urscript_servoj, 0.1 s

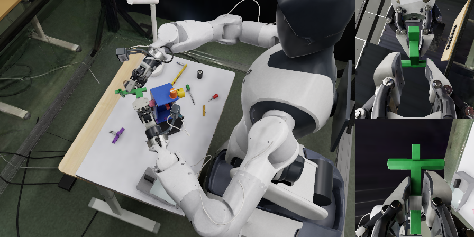R joints -17 -73 25 -80 49 32 27, 518 158 355, 29 90 -32, 11 -36 -93, 15. L joints 40 -18 -7 -112 98 44 9, 467 177 341, 68 -66 33, 11 -36 -93, 30. Camera 110 743 1244, 19 -51 -84, -94 -35 0
servoj([-0.3008, -1.2714, 0.4330, -1.3928, 0.8586, 0.5551, 0.4739]) # right
rq_move(225) # right
servoj([0.6936, -0.3139, -0.1212, -1.9554, 1.7135, 0.7618, 0.1586]) # left
rq_move(193) # left

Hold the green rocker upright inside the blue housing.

rq_move(255) # right
servoj([0.6865, -0.3270, -0.1244, -1.9503, 1.7160, 0.7517, 0.1495]) # left
rq_move(196) # left
